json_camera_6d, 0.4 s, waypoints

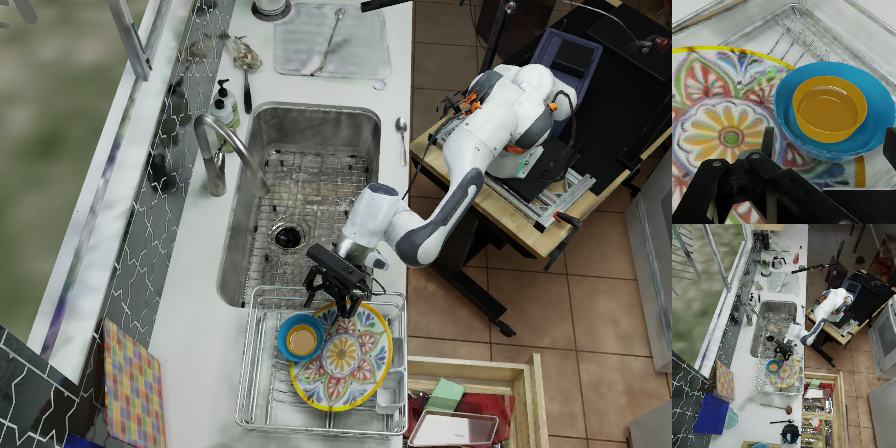R -39 219 1418, -43 86 28, -76 -51 40, 80. Camera 1464, 1 -52 -86
{"arm": {"position": [-0.039, 0.219, 1.418], "rotation": [-0.484, 0.042, -0.874, -0.764, -0.508, 0.399], "gripper": 0.080}}

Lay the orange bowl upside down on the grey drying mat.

{"arm": {"position": [-0.088, 0.279, 1.439], "rotation": [-0.478, 0.024, -0.878, -0.758, -0.516, 0.398], "gripper": 0.080}}
